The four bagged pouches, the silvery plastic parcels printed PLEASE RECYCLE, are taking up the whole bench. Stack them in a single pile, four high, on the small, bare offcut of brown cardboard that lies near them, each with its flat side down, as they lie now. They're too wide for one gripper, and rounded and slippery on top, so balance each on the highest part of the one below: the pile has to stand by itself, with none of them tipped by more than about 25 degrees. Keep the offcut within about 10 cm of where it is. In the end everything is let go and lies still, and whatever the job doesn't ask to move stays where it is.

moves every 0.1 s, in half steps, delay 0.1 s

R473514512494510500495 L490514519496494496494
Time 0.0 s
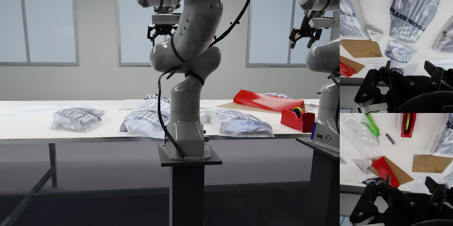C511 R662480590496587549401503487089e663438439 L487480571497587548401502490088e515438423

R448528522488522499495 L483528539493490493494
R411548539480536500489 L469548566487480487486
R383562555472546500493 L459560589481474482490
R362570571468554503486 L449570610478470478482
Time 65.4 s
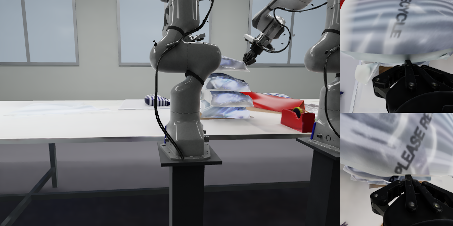C511 R608505659445581520486468594000e657418532 L546505649554584508515500401000e508423526

R454518494495488514500 L539520517502498494500
R462514495495490514500 L533516513503498492500
R472506496495490512500 L523508510503500492500
R482502497495492510500 L513504507502500494500
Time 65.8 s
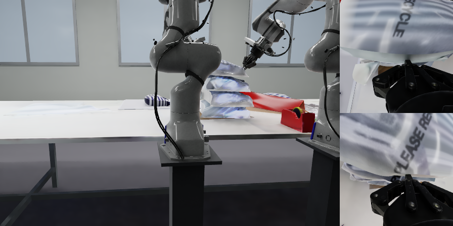C511 R608510659443580518485469594000e657419535 L546510650554583508516499401000e508424529

R480500496495492510500 L514502505
R480498496495492510500 L514502505
R480498496497492508500 L514502505
R478498496497492508500 L516502505
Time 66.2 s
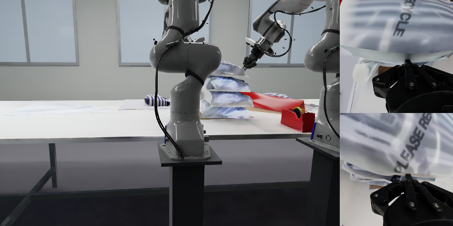C511 R608510659442580517485469594000e657419535 L546511651555583508517499401000e508425529

R478498496495492508500 L516502503
R478500496495492508500 L516502503
R480500498496494506500 L516500503
R482500501498496506500 L514500505
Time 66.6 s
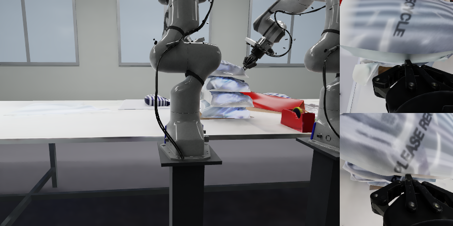C511 R608510658441579516484469594000e658420536 L546511651556583508516499401000e508425529

R482500501 L514500503
R482498499 L514500503
R482498497 L514500501
R482498497 L514500501
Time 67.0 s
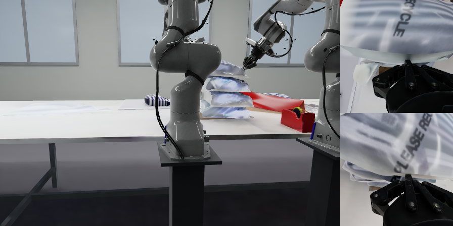C511 R608510659440578515483469594000e658420537 L546511651556583509517499401000e507425529

R482498497 L514500501
R482498497 L514500501
R482498497 L514500501
R482498497 L514500501
R482498497 L514500501
R496496498 L504498500
R508494499 L494496498
R522494500 L482494497
R536494503 L468494495
R536490505 L464490493
R536488507 L461486491
